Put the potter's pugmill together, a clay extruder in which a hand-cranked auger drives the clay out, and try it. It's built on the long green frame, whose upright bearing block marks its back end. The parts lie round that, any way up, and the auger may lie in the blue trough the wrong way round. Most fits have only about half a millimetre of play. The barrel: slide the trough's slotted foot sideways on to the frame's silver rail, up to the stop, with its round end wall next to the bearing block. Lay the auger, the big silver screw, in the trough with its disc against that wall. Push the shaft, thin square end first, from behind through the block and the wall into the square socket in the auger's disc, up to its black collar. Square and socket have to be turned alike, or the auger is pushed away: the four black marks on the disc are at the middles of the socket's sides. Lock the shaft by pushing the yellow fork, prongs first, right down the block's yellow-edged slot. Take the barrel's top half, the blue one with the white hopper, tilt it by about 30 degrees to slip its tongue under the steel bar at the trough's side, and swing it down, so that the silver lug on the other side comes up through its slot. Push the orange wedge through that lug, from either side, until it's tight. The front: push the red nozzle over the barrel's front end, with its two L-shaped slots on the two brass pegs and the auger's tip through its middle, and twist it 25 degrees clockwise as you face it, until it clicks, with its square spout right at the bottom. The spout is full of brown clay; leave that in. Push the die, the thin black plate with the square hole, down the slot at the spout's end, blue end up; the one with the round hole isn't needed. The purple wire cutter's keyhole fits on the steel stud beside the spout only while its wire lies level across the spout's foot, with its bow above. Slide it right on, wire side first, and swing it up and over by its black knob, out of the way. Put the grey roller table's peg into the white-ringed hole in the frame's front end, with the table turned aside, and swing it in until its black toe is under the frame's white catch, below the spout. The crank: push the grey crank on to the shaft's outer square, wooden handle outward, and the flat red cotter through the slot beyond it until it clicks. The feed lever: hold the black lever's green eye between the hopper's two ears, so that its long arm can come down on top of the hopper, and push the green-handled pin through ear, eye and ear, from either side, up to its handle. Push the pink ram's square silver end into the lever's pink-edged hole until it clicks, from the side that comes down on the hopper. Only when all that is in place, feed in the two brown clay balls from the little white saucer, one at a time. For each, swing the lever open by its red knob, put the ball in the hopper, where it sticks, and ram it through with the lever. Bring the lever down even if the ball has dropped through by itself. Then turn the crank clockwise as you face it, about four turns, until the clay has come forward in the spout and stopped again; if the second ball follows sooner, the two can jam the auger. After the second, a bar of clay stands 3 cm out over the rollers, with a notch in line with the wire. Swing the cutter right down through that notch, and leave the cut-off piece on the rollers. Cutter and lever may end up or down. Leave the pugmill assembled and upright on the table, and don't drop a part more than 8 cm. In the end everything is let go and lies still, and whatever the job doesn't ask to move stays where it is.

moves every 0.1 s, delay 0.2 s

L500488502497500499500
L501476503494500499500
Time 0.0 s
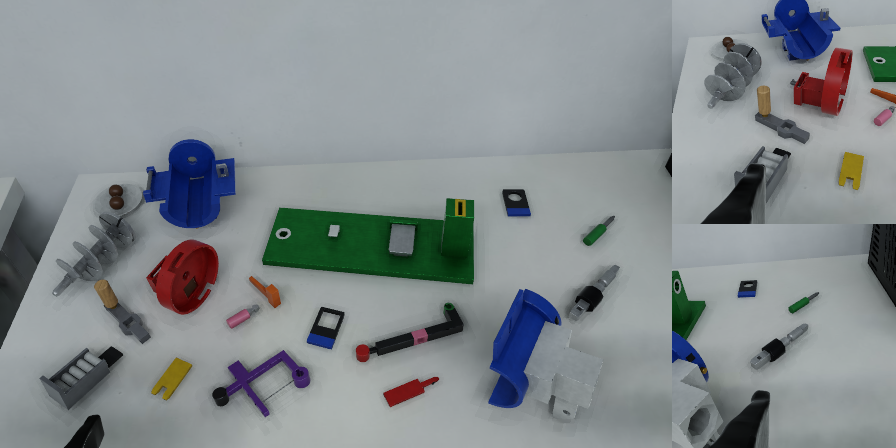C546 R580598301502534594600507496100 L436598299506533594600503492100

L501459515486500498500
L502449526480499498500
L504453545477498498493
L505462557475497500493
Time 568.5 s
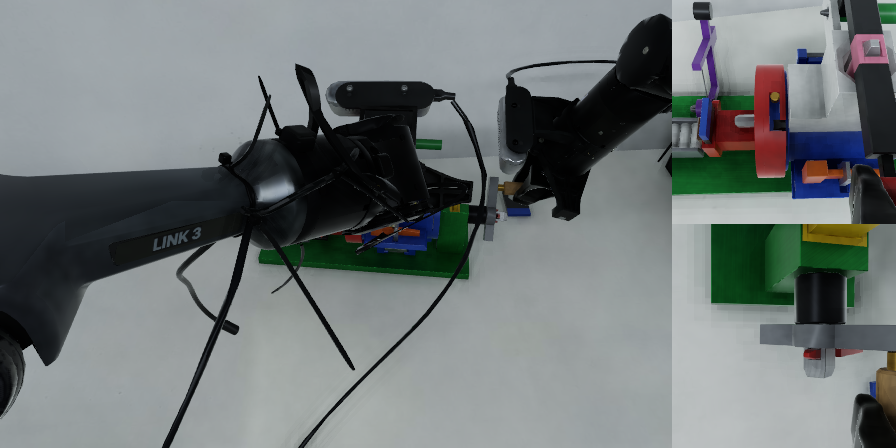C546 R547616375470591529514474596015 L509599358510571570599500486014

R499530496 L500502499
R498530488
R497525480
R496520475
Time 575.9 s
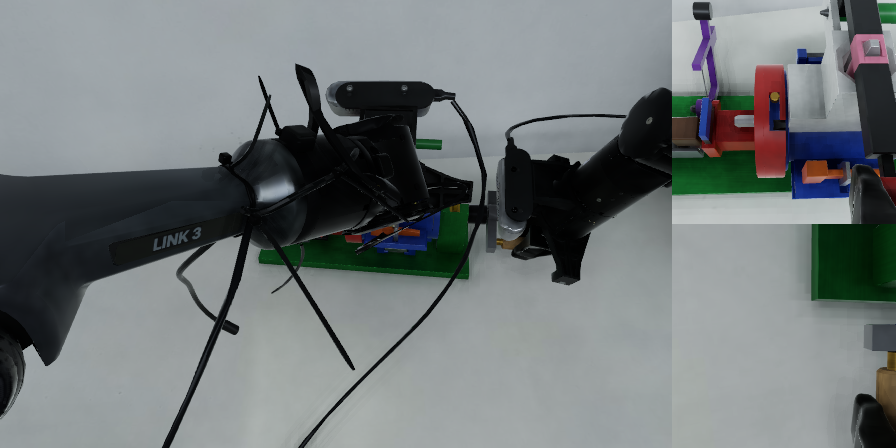C546 R545623361469590530514474595015 L509599358510571570599500486014

R503474518
R504480525
R504488528
R504500527
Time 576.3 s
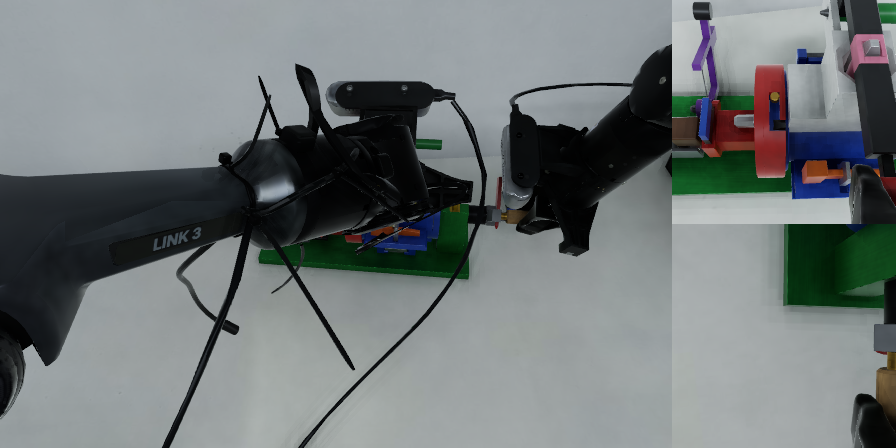C546 R546614364469590530513473595015 L509599358510571570599500486014

R503506527
R503514524
R502521521
R502526513
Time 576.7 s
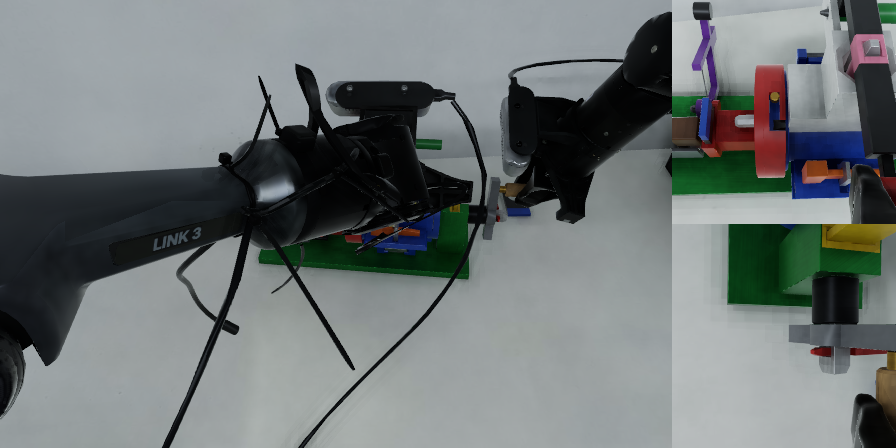C546 R547614373469591529513473596015 L509599358510571570599500486014

R501530508
R499532498
R498532490
R498526485
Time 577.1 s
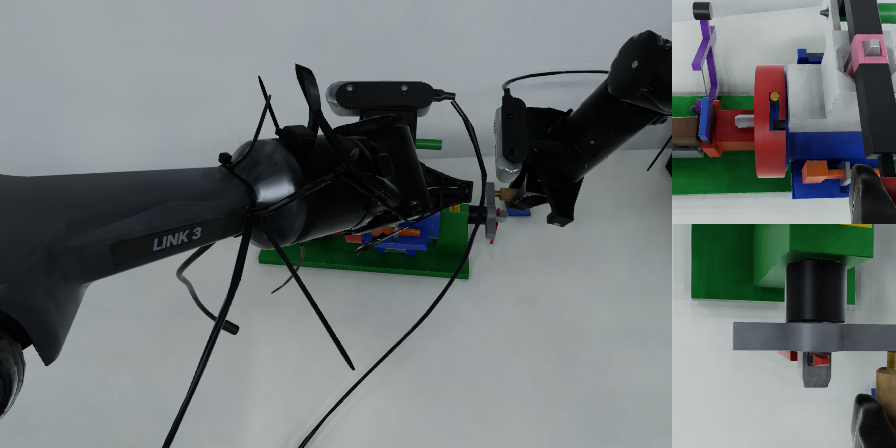C546 R547621377470591529513473595015 L509599358510571570599500486014

R497521481
R497513483
R498504489
R499501496
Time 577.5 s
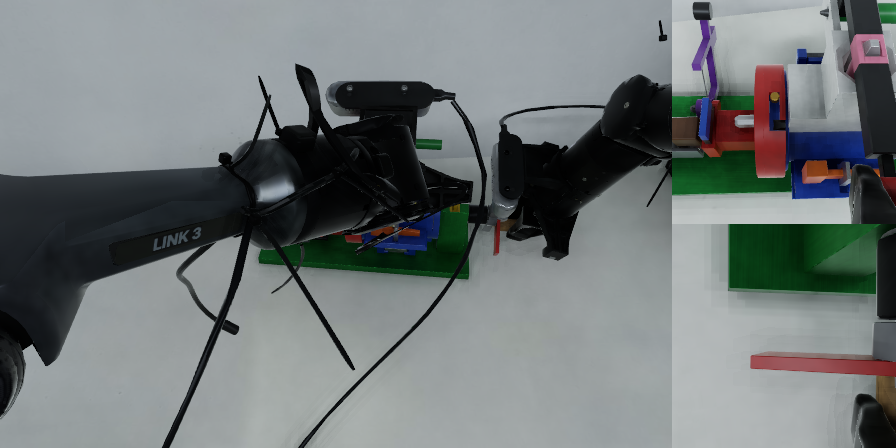C546 R547629372470591528514475596015 L509599358510571570599500486014

hold
hold
hold
hold
